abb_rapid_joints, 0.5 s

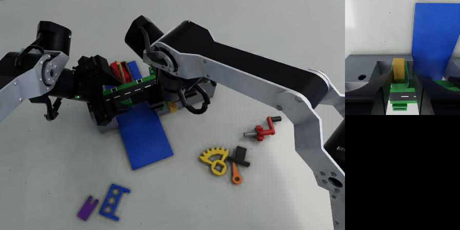R joints 33 125 101 -56 4 23, 395 -51 86, 18 5 -98, -16 99 2, 34. L joints -17 125 93 -38 35 56, 431 49 88, 10 -62 -77, 99 16 0, 71. Camera 109 2 636, 41 -9 -91, -22 -98 0
T_ROB_R: MoveAbsJ [33.0,124.6,101.5,-56.1,3.5,23.2], vmax, fine, tool0;
T_ROB_R: g_MoveTo 34.2;
T_ROB_L: MoveAbsJ [-17.1,125.5,93.4,-37.6,34.5,56.5], vmax, fine, tool0;
T_ROB_L: g_MoveTo 70.6;

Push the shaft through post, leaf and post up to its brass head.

T_ROB_R: MoveAbsJ [33.4,123.6,103.5,-60.2,4.3,23.6], vmax, fine, tool0;
T_ROB_R: g_MoveTo 35.6;
T_ROB_L: MoveAbsJ [-15.9,123.8,93.8,-40.6,34.9,57.9], vmax, fine, tool0;
T_ROB_L: g_MoveTo 71.7;
